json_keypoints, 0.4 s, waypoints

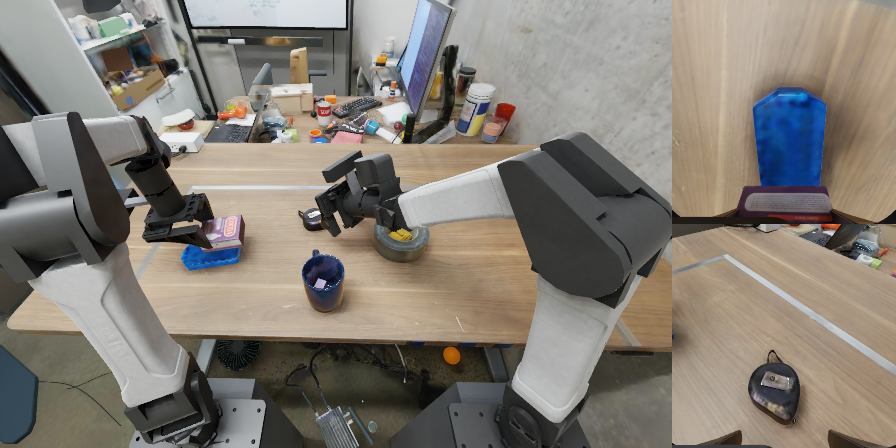R 413 41 68, 60 63 -50, 73 -68 3, 74. L 341 323 84, -3 -6 -100, 98 18 -4, 64. Camera -61 26 545, 69 2 -73, 2 -100 -1
{"right": {"points": [340.9, -34.2, 127.8, 378.1, 72.9, 66.6, 447.1, 9.1, 69.0]}, "left": {"points": [344.6, 330.7, 203.5, 382.1, 331.2, 82.0, 299.8, 315.7, 85.5]}}

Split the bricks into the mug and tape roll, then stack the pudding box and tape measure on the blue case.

{"right": {"points": [337.1, -34.3, 117.9, 369.6, 72.0, 52.7, 439.3, 8.8, 52.3]}, "left": {"points": [343.9, 331.2, 205.7, 363.3, 328.6, 85.4, 320.6, 320.3, 86.5]}}
